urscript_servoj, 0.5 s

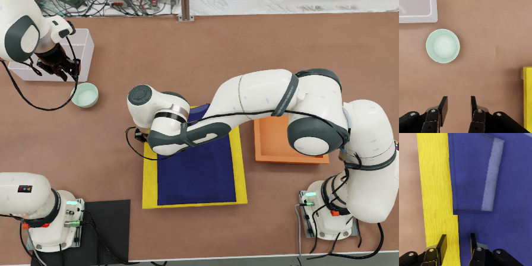R joints 57 38 15 -91 -11 129 76, 231 136 98, 0 1 -100, 1 -100 -1, 37. L joints -3 -25 -12 -139 -6 115 -6, 401 410 306, 0 -2 -100, -9 -100 2, 36. Camera -159 -10 1099, 39 -2 -92, -4 -100 1
servoj([1.0016, 0.6678, 0.2674, -1.5916, -0.1923, 2.2510, 1.3297]) # right
rq_move(148) # right
servoj([-0.0527, -0.4283, -0.2119, -2.4272, -0.1101, 2.0025, -0.1110]) # left
rq_move(152) # left

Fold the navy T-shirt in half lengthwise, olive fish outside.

servoj([0.9996, 0.6592, 0.2685, -1.6024, -0.1910, 2.2503, 1.3290]) # right
rq_move(150) # right
servoj([-0.0409, -0.4423, -0.2150, -2.4216, -0.0890, 1.9802, -0.1140]) # left
rq_move(151) # left
